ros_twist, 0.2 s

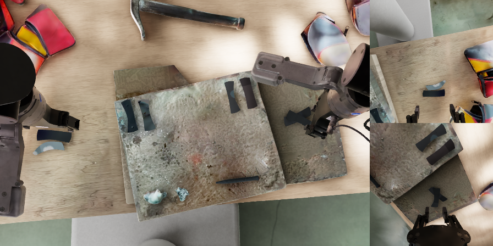R 308 -286 74, 0 0 -100, 92 -40 0, 31. L 303 184 59, -1 0 -100, 8 100 0, 70. Camera 151 -7 857, 19 -6 -98, -2 -100 6

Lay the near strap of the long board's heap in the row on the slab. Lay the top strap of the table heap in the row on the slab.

right_twist: {linear: {x: -0.012, y: -0.026, z: 0.000}, angular: {x: 0.01, y: 0.00, z: -0.21}}
right_gripper: {position: 0.030}
left_twist: {linear: {x: 0.000, y: 0.000, z: 0.000}, angular: {x: 0.00, y: 0.00, z: 0.00}}
left_gripper: {position: 0.071}
